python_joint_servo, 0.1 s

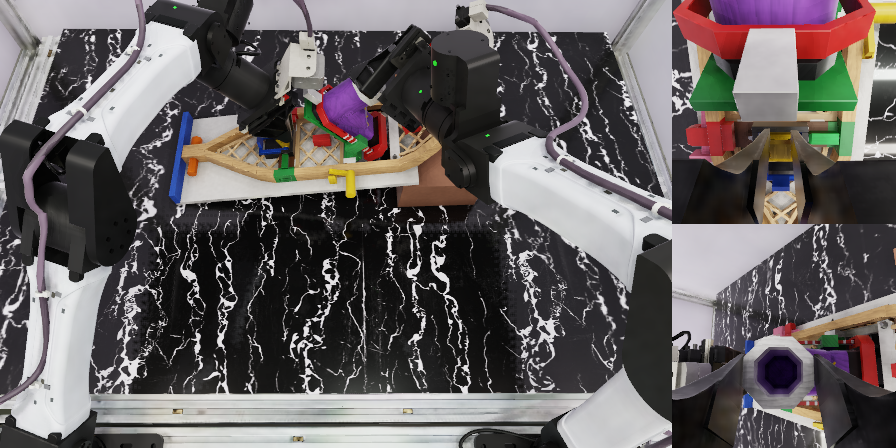R joints 23 101 68 13 1 50, 475 -72 199, 87 35 -34, 0 -70 -71, 53. L joints -19 140 130 -62 42 65, 472 55 94, 0 -70 -72, -100 0 -1, 16. Camera -10 -11 724, 45 -1 -89, 0 -100 1
right.servo_j([0.404, 1.760, 1.188, 0.231, 0.015, 0.871])
right.gripper.move(0.053)
left.servo_j([-0.335, 2.443, 2.267, -1.088, 0.727, 1.127])
left.gripper.move(0.016)

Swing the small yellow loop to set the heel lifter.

right.gripper.move(0.040)
left.servo_j([-0.332, 2.444, 2.257, -1.080, 0.738, 1.133])
left.gripper.move(0.013)
